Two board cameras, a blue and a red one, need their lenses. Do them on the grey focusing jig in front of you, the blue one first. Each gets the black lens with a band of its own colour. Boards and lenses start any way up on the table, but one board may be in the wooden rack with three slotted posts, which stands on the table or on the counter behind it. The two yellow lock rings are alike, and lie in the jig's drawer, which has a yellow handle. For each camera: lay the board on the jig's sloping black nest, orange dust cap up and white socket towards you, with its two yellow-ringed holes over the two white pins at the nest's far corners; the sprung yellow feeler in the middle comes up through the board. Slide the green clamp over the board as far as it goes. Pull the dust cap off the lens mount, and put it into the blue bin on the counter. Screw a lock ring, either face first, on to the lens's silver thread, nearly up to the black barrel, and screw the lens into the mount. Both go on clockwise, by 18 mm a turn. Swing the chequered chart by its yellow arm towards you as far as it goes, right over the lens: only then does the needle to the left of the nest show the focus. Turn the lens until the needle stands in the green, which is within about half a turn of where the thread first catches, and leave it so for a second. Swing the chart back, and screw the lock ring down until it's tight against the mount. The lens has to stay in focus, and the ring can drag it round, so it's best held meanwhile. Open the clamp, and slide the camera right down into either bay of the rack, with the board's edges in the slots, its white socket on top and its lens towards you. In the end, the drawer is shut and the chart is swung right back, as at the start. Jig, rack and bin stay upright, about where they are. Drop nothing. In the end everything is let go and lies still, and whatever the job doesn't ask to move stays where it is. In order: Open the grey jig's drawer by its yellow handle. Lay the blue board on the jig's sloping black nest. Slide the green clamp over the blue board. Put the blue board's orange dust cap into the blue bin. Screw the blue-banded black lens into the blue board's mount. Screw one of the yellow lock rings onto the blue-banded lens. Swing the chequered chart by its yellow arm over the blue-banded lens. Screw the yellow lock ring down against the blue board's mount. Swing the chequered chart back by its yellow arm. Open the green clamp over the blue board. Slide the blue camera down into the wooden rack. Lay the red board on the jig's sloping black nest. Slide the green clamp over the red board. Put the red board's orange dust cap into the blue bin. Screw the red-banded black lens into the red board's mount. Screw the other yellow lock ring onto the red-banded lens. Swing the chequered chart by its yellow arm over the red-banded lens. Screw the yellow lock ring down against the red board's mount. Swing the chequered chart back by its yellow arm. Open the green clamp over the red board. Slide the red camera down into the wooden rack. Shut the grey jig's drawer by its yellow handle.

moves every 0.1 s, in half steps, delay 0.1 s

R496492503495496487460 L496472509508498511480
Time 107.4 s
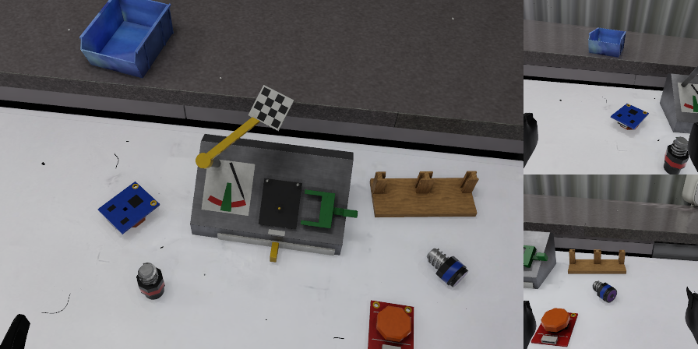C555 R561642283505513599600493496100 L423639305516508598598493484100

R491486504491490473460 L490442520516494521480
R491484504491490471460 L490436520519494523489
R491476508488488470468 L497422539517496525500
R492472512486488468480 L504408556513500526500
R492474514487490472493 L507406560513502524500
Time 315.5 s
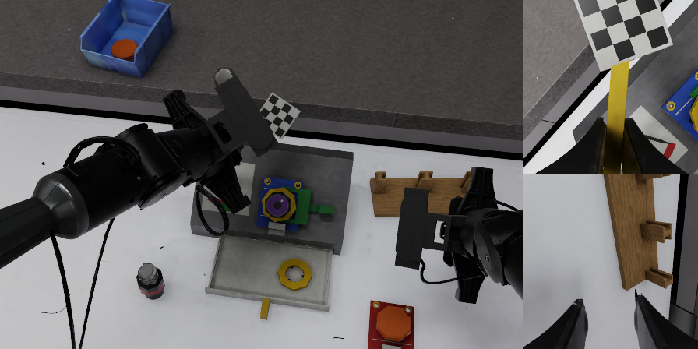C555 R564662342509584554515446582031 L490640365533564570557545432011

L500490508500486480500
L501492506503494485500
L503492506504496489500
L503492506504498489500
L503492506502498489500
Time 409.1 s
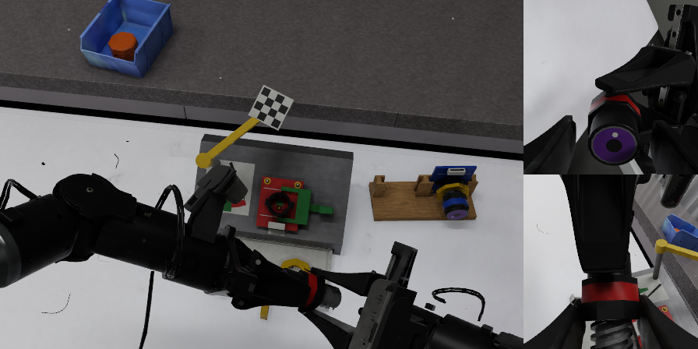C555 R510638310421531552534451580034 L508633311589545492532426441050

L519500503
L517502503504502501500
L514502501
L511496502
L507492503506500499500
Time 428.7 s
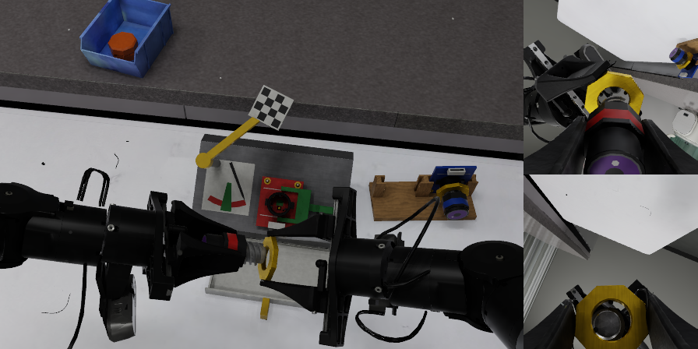C555 R500635321414538533485542411045 L492631317594533500484544588034

hold
hold
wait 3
R496498503
R494496503
R493496503
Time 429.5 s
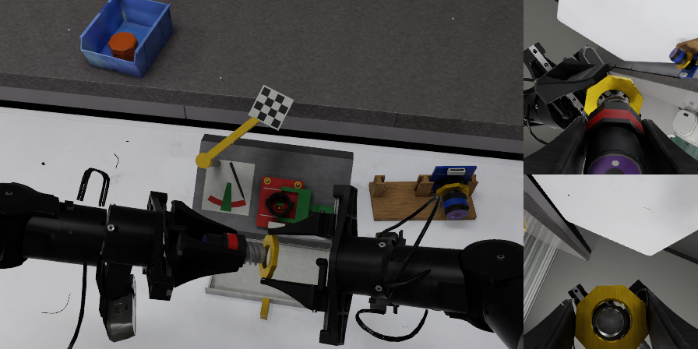C555 R500635321414538534485543411045 L492631317594533500484544588034

R492498501
R492498501
R492498500
R492498501 L500500500484496499490
R492496500 L500500498469492498490
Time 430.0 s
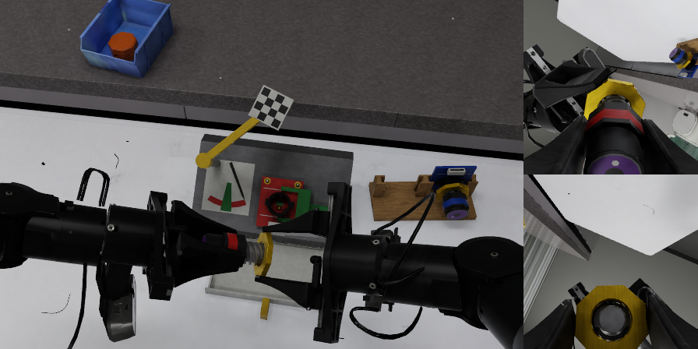C555 R498634322414538534485543411045 L492631317594533500484544588034

R492496500 L500500498457488498490
R492496501 L500500498451486497490
R492496500 L502500498451486497490
R492496500500498502490 L502498498451486497490
R491494498 L501498496467492498490
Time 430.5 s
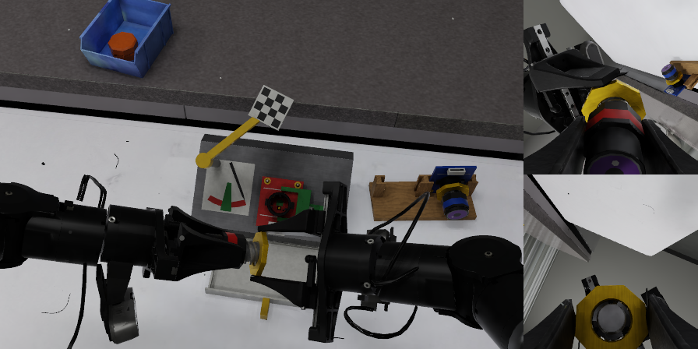C555 R497634322414539534484543411045 L492631318595533501476568570034

R491494498 L501498496482496499490
R491494498 L501498496494500499490
R491494498 L501498496
R491494498 L501498496
R491494498 L501498496
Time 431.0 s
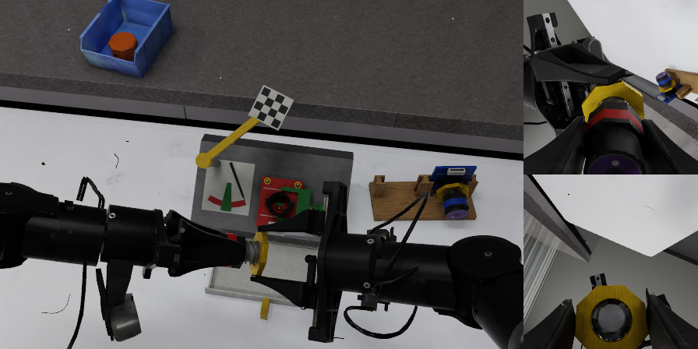C555 R497634322414539534485543411045 L492631318595532501474575561034

R491494498 L501498496
R493496497 L503498495
R493496497 L503500495
R493498497 L503500495
R493498497 L503500495
R495498497 L503500495
R495498497 L503500495
R495498497 L503500495
R495498497 L503500495
R495498497 L501500496
R495498497 L503500495
R497498496 L504500497
R497498496 L503500495
R495498495 L502500498541514500490
R495498495496498501490 L502500498580528503490
R495498495494496499490 L500500498613538505490
R495498495492496500490 L500500500623540505490
R495500495492496500490 L500502500627542505490
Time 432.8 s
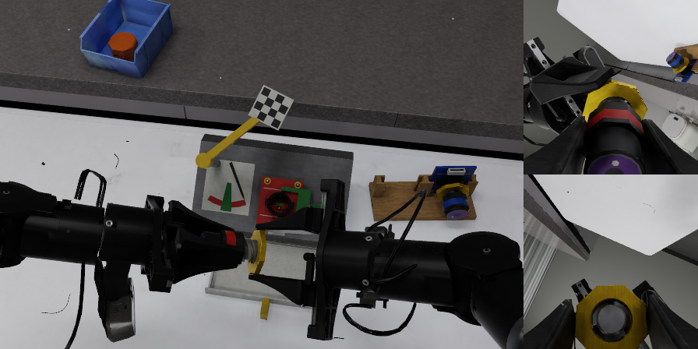C555 R496633322414539533486543411045 L491631318594533501484544588034

R495500497492498500490 L502504500629542506490
R498502498492498500490 L502504500629542506490
R498504498492500500490 L502506502627540507490
R498504500492500500490 L502506502627540505490
R500502502492500500490 L503506504627540505490
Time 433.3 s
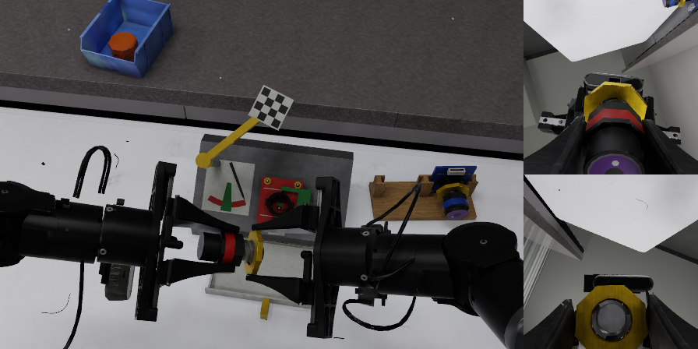C555 R496633321413540529488540409045 L491631318593536502514460591034

R500502502492500500490 L501506504629540504490
R500502502492500500490 L501504504629540506490
R500500502492500500490 L503504504629542506490
R500500502492500500490 L501504504629542506490
R500500500492500500490 L501504504629542506490
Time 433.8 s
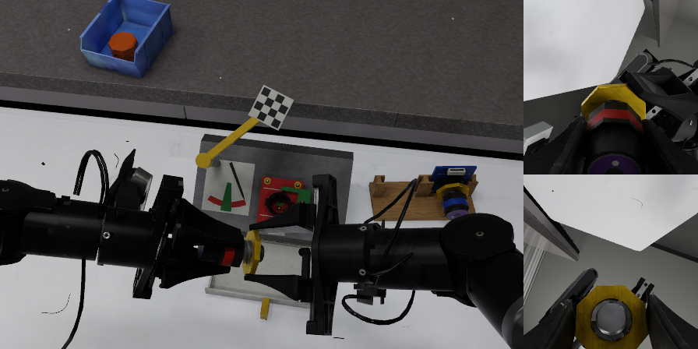C555 R495633321413541526490537407045 L491631319593536504534409522034

R500502500492500500490 L502504502629542504490
R500502500494500499490 L502504502629542504490
R500500500494500499490 L502504502629542504490
R500500500493500497490 L502504502629542504490
R500500502493502497490 L502504502629542504490
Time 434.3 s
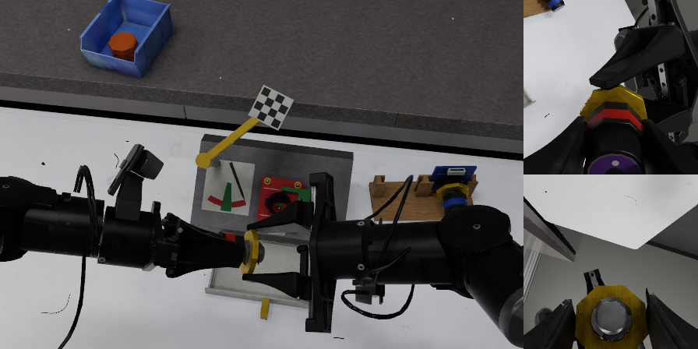C555 R494632321412542523491532406045 L491630320594534506530430435034

R500500502494502499490 L502504502629540504490
R499502504 L502504502629540504490
R501500504 L502504502590528503490
L502504502549516503490
L502502500518506501490
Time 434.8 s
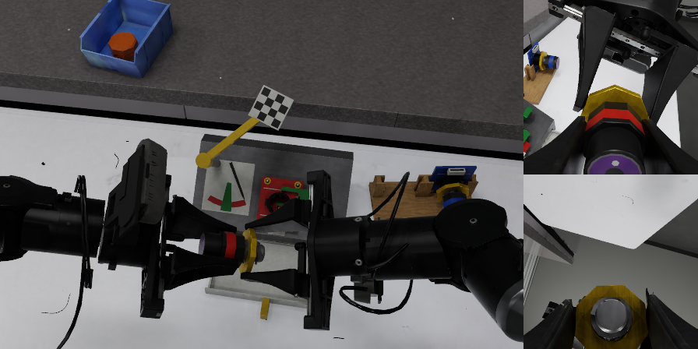C555 R494632321412543521491529405045 L492629320595532506508495400034

L502502500508502500490
L502502500506502501490
hold
hold
hold
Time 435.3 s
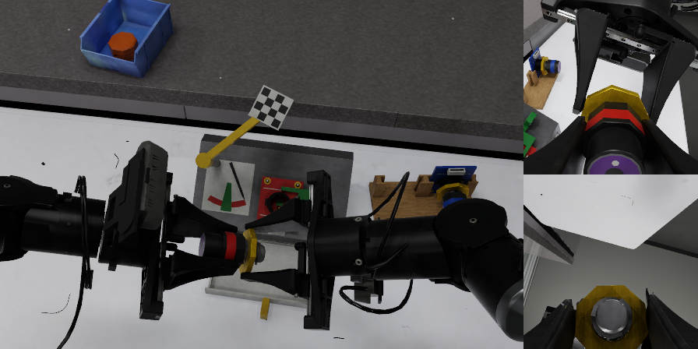C555 R494632321413544521491529405045 L492629320595532506506502400034

hold
hold
R502500502498502500522
R500500502498502500522
R500500502500502500519
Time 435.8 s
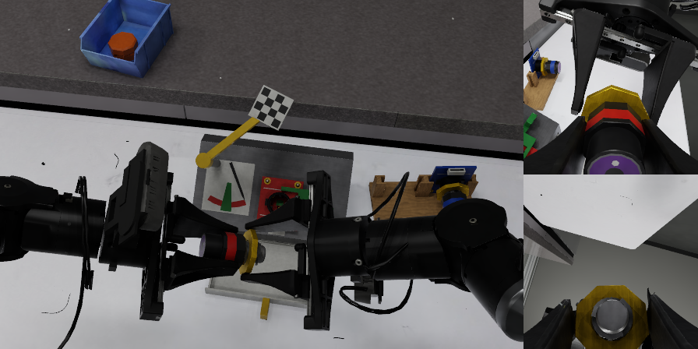C555 R493632321412543521492529405055 L492629319595532505504503400034

R509502506 L492500510
R514504508 L490500514
R512506508 L492500512
R511506506 L494500509
R509508504499502496500 L495500507
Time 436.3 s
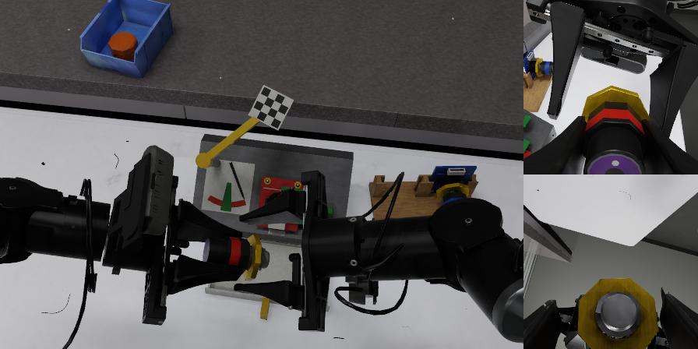C555 R493632320412543520492529405066 L493629318595532504504502400034

R506508501499502496500 L497500505
R504506499 L498500502469488500490
R502506500 L498500502438480497490
R502506500 L498500502416472498490
R502506500 L499500504408468497490
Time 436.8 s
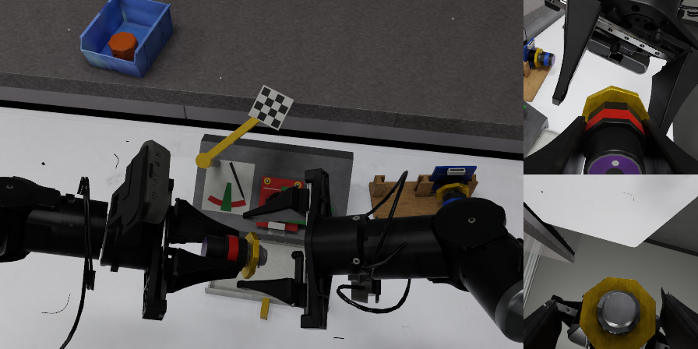C555 R493631321412543522491529405066 L492630319594532505511484402034

R502506500 L498500502406468497490
R502504500 L499502504404468496490
L499502504435476498490
L501502504465486498490
L500504502488494500490
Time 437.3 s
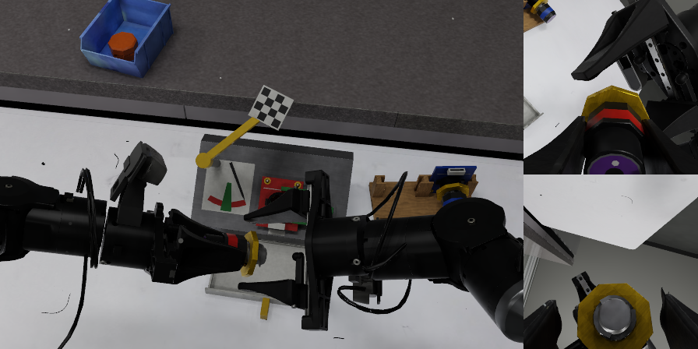C555 R493632321413544521491529405066 L492630319594534505527434430034

L500504502
R500500502500500500460 L500504500
R500500502500500500460 L498504502
R500500502500500500460 L498504502
R500500502500500500460
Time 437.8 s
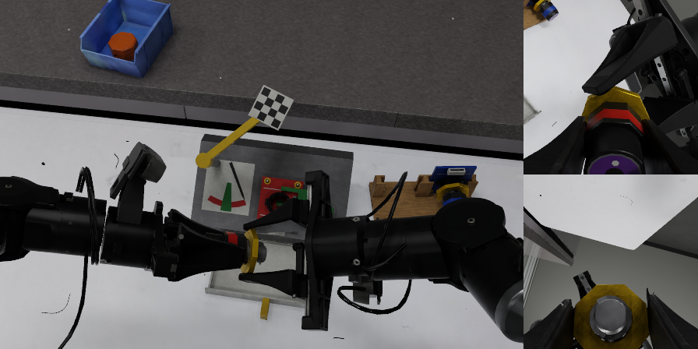C555 R494632321413544521491529405046 L492630320594534506528432432034

R500500502500500500460
R500500502500500500460
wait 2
R498500500 L500502500531510502490
R498500498498500500490 L502502498562520503490
R497500496 L502502498584528504490
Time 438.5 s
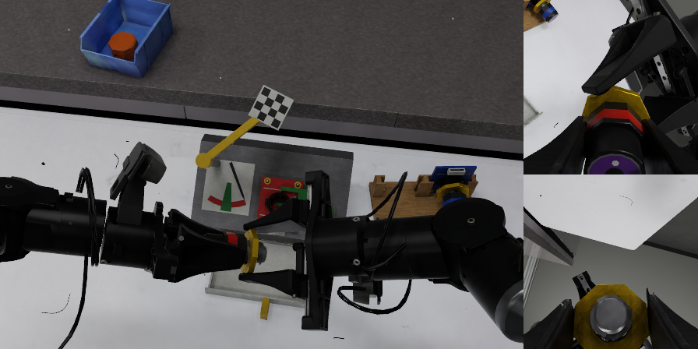C555 R494632321413544521491528405046 L492630320594533506527437427034

R495498497496498499490 L502502498594530505490
R495498497 L500500498596532504490
R495496497 L500500498598532504490
R495496497 L500500498568522503490
R495496497 L499498496539514503490
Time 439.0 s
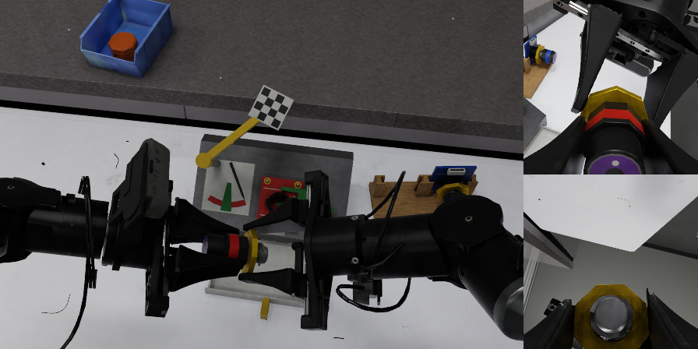C555 R493633321413546521491527404046 L493630320595532506509491401034

R495496497 L499498496514506501490
R495496497 L499498496506504501490
R495496497 L499498496506504501490
R495496497 L499498496
R495496497 L499498496
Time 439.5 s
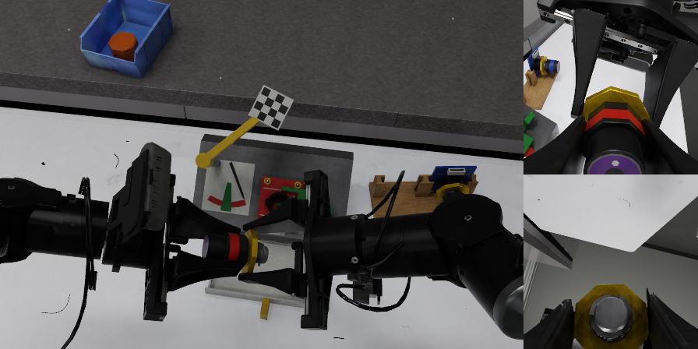C555 R493633321413546520491527404046 L493630319595531506506501400034

R498496498 L499498496
R498496500
hold
hold
hold
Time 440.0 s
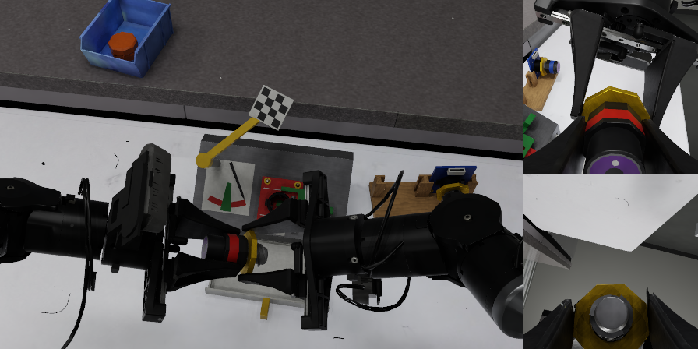C555 R493633321413546520492526404046 L492630319595532506505503400034

R500498502498502502518
R500498502500502502518
R500498500500500500516
hold
L502494502
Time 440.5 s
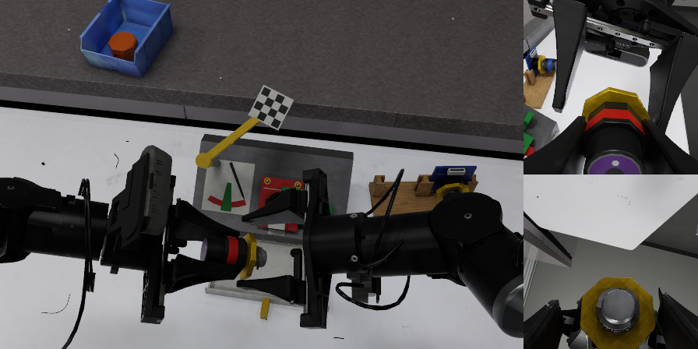C555 R493632321413545520492527404062 L492630319594533505504503400034

R502504498 L502496502
R502504498 L502496502
R502504498 L500496502
R500504498 L500496502
hold
hold
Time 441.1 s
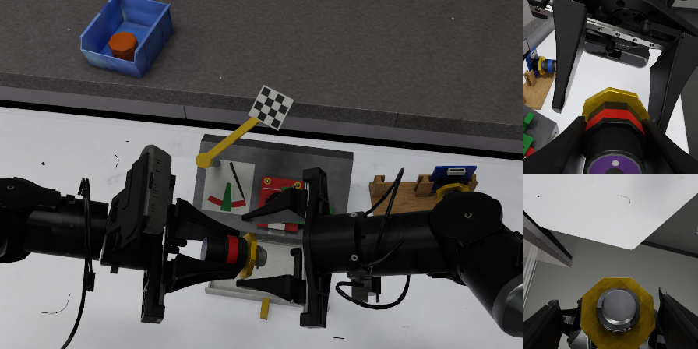C555 R493632321413545520492527404063 L492630319595532505504503400034

R515500495
R531496490496498499500
R542488488
R546482487
R537478491502502500500
R530478496
